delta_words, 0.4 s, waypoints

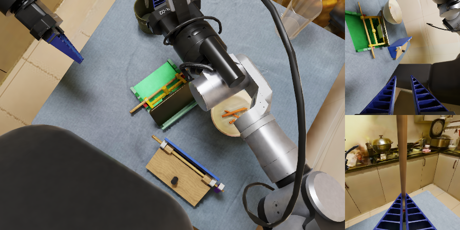R -41 624 402, -52 12 85, 85 0 52, 7. L -212 661 244, 69 44 -57, 18 -87 -46, 30. Camera 904, 0 99 17, 100 0 0

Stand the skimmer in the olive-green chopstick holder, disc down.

R down 12 away 1 tipaway 1 tipright 1 close 7 L right 0 tipaway 0 open 1
